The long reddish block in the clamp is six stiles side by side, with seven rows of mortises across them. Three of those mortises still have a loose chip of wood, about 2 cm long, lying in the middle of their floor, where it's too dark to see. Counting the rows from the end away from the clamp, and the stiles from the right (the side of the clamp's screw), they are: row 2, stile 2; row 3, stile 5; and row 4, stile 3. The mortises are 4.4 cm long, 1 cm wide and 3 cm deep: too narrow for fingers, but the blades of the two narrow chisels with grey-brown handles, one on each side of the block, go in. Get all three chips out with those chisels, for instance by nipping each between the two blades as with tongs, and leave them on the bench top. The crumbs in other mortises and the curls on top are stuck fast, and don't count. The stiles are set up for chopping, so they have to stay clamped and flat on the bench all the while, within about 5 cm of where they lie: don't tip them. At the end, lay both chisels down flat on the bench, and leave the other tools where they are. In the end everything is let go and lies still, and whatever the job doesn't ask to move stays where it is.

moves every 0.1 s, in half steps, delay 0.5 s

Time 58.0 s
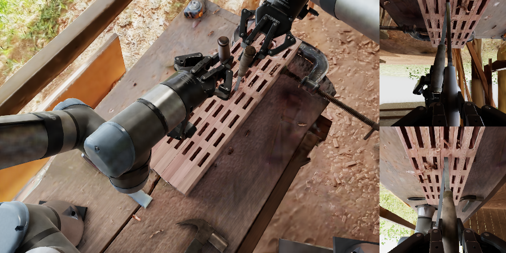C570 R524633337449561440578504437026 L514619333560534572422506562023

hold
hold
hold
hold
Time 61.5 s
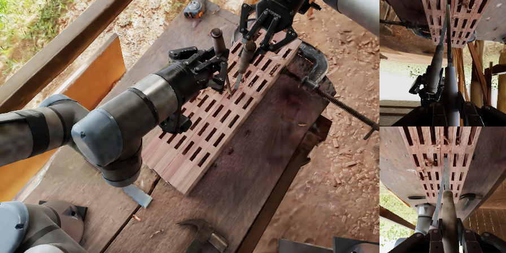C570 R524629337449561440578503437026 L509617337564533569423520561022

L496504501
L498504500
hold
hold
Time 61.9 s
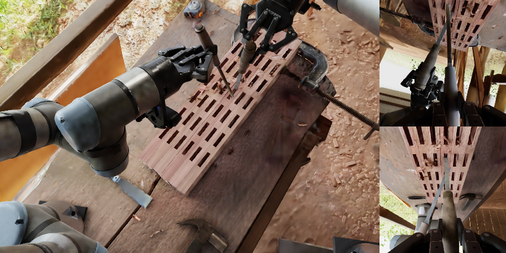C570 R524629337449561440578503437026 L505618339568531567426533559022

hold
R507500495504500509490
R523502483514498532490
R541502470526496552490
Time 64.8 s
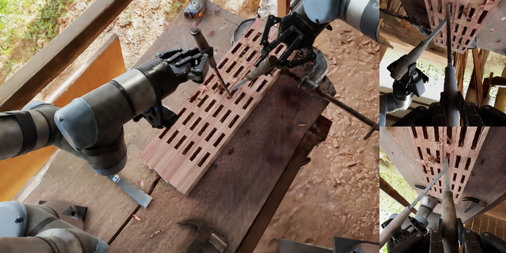C570 R532633331434553447574532441026 L503622340568531566427534559022

R494500503494500491490 L509500492505500507490
R493500505494500491490 L511498492506500509490
R487498508492500487490 L516496487506500511490
R483500509491500485490 L520496486508500513490
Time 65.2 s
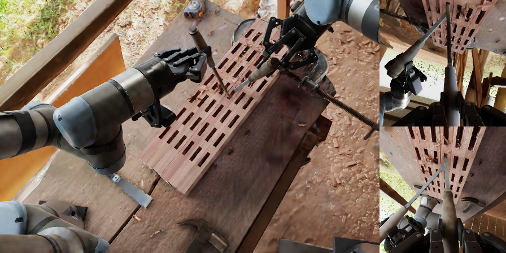C570 R533633331434553447574533441026 L502622341568531566427534559022

R480500512489500484490 L521494484509500515490
R483502509492500487490 L520496486508500513490
R482502511489500486490 L519496484508500513490
R482502511489500486490 L521496484508500513490
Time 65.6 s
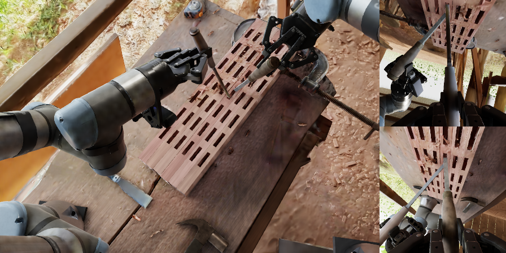C570 R533632331435554446575530440026 L503622340567532567426531559023

R480502512489500486490 L523496483508500513490
R484502511492500487490 L520496486508500511490
R482504511491500485490 L519498484508500513490
R482504511493500485490 L521500484508500513490
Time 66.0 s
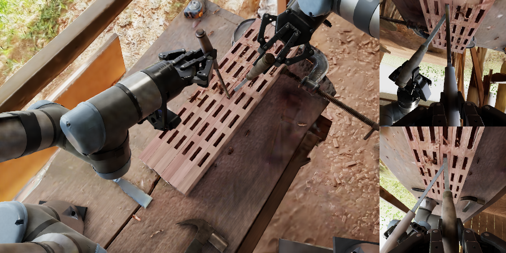C570 R531632333438556444576524439026 L506621338565533568424525560023

R480506514493500483490 L523502482507500515490
R484506511493500485490 L518502487506500513490
R482506511495500485490 L520504486504500513490
R482508511495500485490 L520506486503502516490
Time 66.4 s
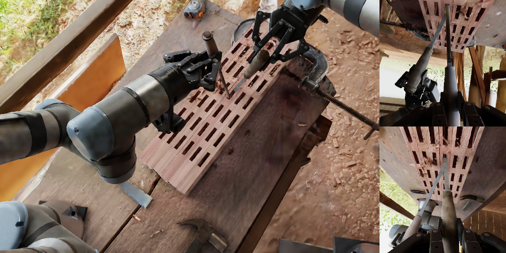C570 R529632334441557442577517438026 L508621337564534569423519561023

R482508511497500482490 L520506486503502516490
R485508509497500486490 L516506487501502514490
R485510509499500486490 L514506487497500517490
R487512508499500486490 L512506488493500518490
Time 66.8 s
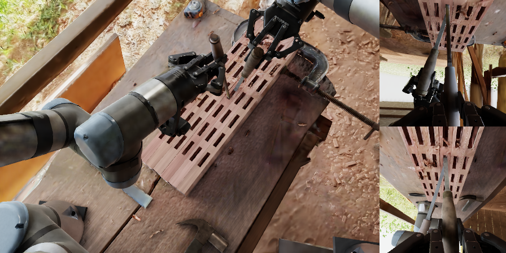C570 R527632336445559441578511438026 L511621335562535570422513562022

R487512508501500486490 L512508490491500520490
R487512508501500486490 L512510490489500520490
R491510506502500487490 L511508492491502516490
R493512505500500490490 L509508492492502514490
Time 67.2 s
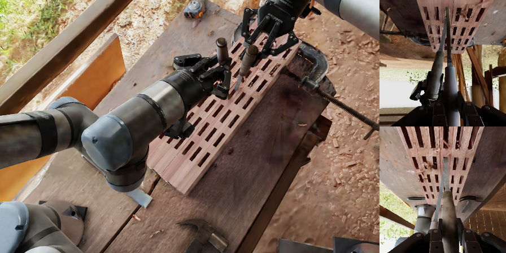C570 R525632337448561440578505438026 L513621333560538570422508562022

R493512505501500492490 L507508493494500511490
R493514505501500492490 L505510493496500511490
R495514505499500494490 L505510495496500509490
R494512503 L505508495498500509490
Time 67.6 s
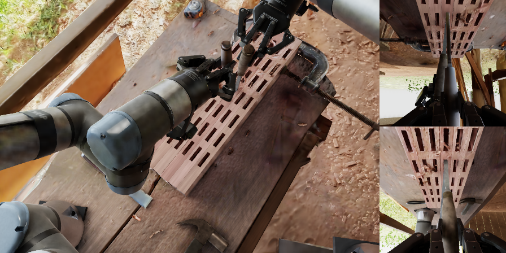C570 R523633338451564441578502438026 L514622332557544569422504562023

R496512503 L504508497
R496512503 L502508498
R498512502 L500508498
R498512500 L500510498
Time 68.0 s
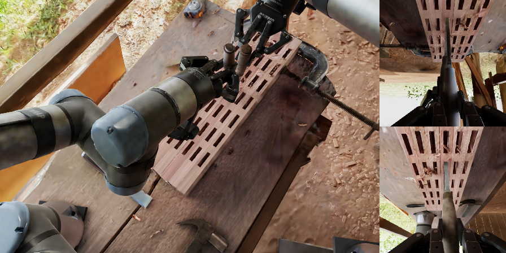C570 R523634338454566441578499438026 L515623331555550567422502562023

R498512500 L500510500
R498512500 L500510500
R500514500 L500512500
R500514500 L500512498
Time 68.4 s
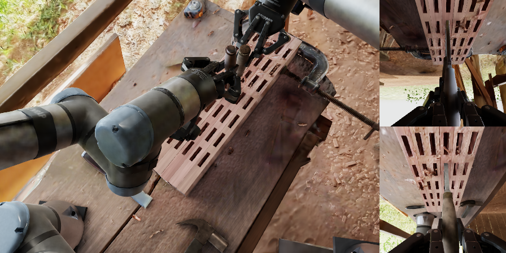C570 R522635338454566441578498437026 L516624331554551567422500562023

R500512500 L500512498
R500512498 L498512498
R500514500 L498512498
R500512500 L498510498
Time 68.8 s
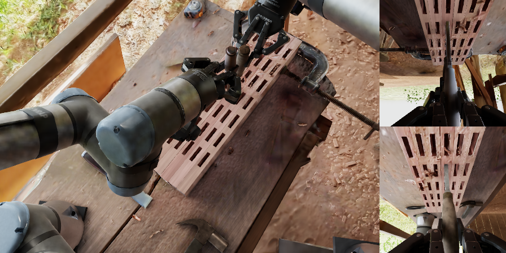C570 R522635339454566441578498437026 L516625331554551567422500562022

R500510500 L498508498
R500508500 L498506500
R500508500 L500506500
R500506500 L500504500
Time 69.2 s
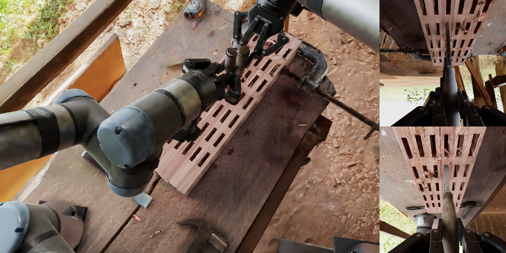C570 R522636339454566441578498437026 L516626331554551567422500562022

R500506498
R500502498
R498502498
R498500500
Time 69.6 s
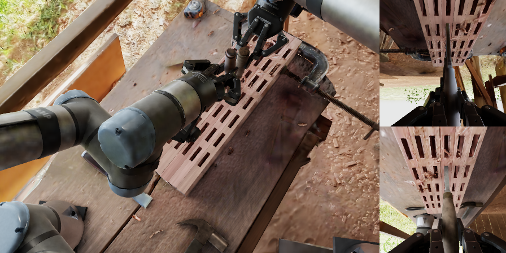C570 R522637339454566441578498437026 L516626331554551567422500562022

hold
hold
hold
hold
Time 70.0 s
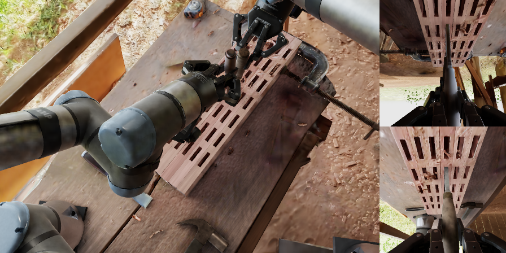C570 R522638339455566441578498438026 L516627331553552567422500562022

R497498496
R495498493 L502500502
R494498491 L503500504
R492498489 L503500504
R492496489498500500490 L503498504502500498490
R492496489496500503490 L503498504
R494494491 L503496504503500495490
R496494491 L502496502505500495490
R497492492 L500494502505500495490
R497492494 L500494500505500495490
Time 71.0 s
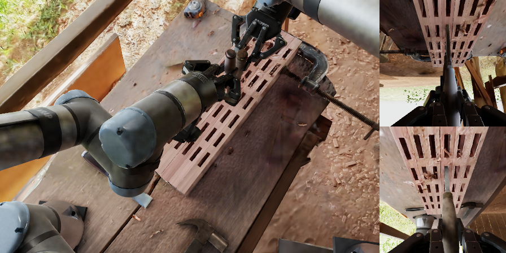C570 R521638338455566440578497438026 L516627331553552567422500562022

R499488494 L498490500
R499484494 L500488500504500497490
R499480496 L500484500504500497490
R497476496 L500480498
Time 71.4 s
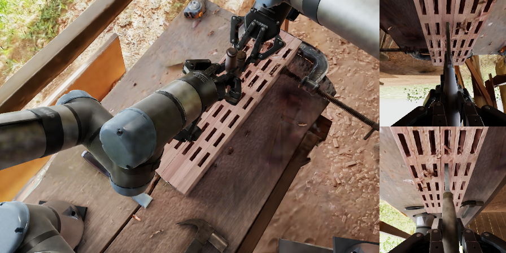C570 R520638337454565440578497438026 L516626332554549568422500562022

R497472496 L498476498506500497490
R500468498 L498470498506500497490
R500462498 L500464500506500497490
R500456498 L500460500506500497490
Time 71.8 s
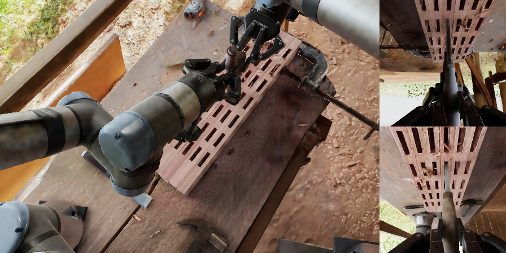C570 R520637336454565439578497438026 L516625332555547569422500562023

R502452498 L504454497506500497490
R505450495 L506454497
R513454492 L513456492506500497490
R520458488 L520460488
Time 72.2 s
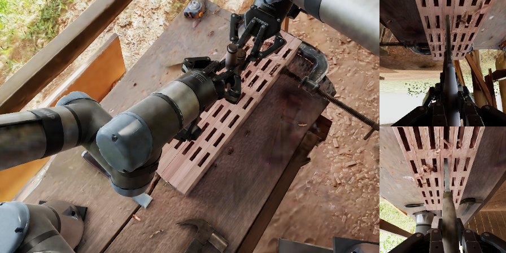C570 R520634336454565439578497438026 L516622332556545570422500562023

R530468486 L530470484506500497490
R538478483 L535478481
R541486480 L539486481503500495490
R545492478 L541492480503500495490
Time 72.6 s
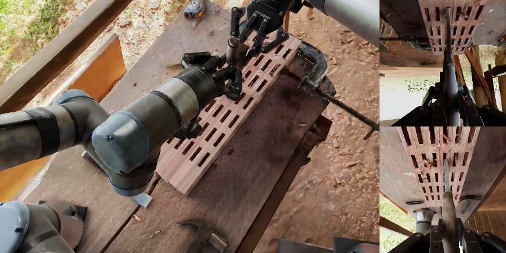C570 R520629336454565439578497438026 L517617332556543571422500562023

R547494477 L543496480503500495490
R547496477 L545498480506500497490
R547496477 L545498478
R547498477 L545498478506500497490
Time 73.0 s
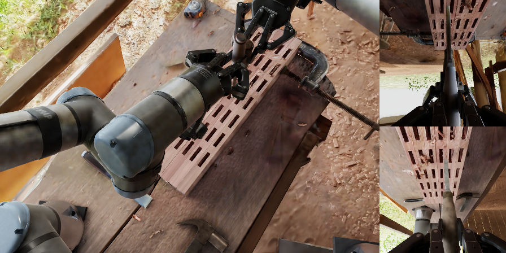C570 R523625334454565439578497438026 L520614330557540572422500562022

R547498477 L545498478
R547498477 L545498478506500497490
R547500477 L545500478
R547500477 L543502478506500497490
